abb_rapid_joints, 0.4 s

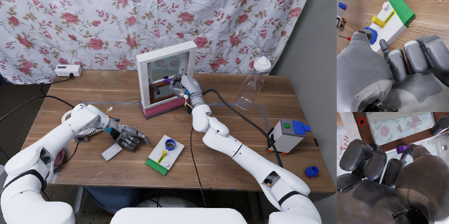R joints -23 -35 -52 -105 -3 -33 -19, 685 1 238, 46 68 -57, -89 41 -21, 0, tips -30 -163 225, -30 -167 226, -13 -144 135, 8 -147 132, 29 -154 129. L joints 7 47 65 -75 -45 46 -47, 474 100 71, -55 -83 -8, 13 1 -99, 22, tips -58 150 224, -58 180 224, -25 147 126, -5 153 128, 13 161 121. Camera -9 17 968, 59 -1 -81, 1 -100 2
T_ROB_R: MoveAbsJ [-22.6,-35.5,-52.3,-105.0,-3.1,-32.8,-18.6], vmax, fine, tool0;
T_ROB_R: g_MoveTo 0.0;
T_ROB_R: Set_thumb [-29.7,-163.4,225.0];
T_ROB_R: Set_index [-29.9,-167.0,226.5];
T_ROB_R: Set_middle [-12.7,-143.6,134.6];
T_ROB_R: Set_ring [7.8,-147.0,131.7];
T_ROB_R: Set_little [28.6,-153.7,128.9];
T_ROB_L: MoveAbsJ [6.5,46.8,64.7,-75.1,-45.1,46.3,-47.4], vmax, fine, tool0;
T_ROB_L: g_MoveTo 21.5;
T_ROB_L: Set_thumb [-57.6,149.7,223.5];
T_ROB_L: Set_index [-58.0,179.5,224.1];
T_ROB_L: Set_middle [-24.9,147.3,126.0];
T_ROB_L: Set_ring [-5.1,153.5,128.1];
T_ROB_L: Set_little [12.8,160.8,120.5];

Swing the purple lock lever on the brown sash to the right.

T_ROB_R: MoveAbsJ [-22.3,-36.5,-52.0,-103.7,-2.6,-29.8,-17.7], vmax, fine, tool0;
T_ROB_R: Set_thumb [-29.8,-163.3,225.0];
T_ROB_R: Set_index [-29.9,-166.9,226.4];
T_ROB_R: Set_middle [-12.7,-143.6,134.5];
T_ROB_L: g_MoveTo 23.0;
T_ROB_L: Set_thumb [-57.6,149.9,223.5];
